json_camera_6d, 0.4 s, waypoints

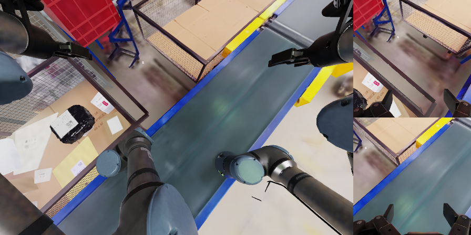R 366 -187 395, 2 -20 98, 100 1 -2, 87. L -351 -219 409, 3 -23 97, 100 7 -2, 88. Camera 1154, -2 -27 -96
{"right": {"position": [0.366, -0.187, 0.395], "rotation": [0.008, -0.980, -0.199, 1.000, 0.012, -0.017], "gripper": 0.087}, "left": {"position": [-0.351, -0.219, 0.409], "rotation": [0.065, -0.970, -0.236, 0.997, 0.071, -0.015], "gripper": 0.088}}

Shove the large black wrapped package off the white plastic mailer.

{"right": {"position": [0.366, -0.187, 0.395], "rotation": [0.008, -0.980, -0.199, 1.000, 0.012, -0.017], "gripper": 0.087}, "left": {"position": [-0.382, -0.196, 0.441], "rotation": [0.207, -0.956, -0.210, 0.977, 0.212, 0.001], "gripper": 0.082}}
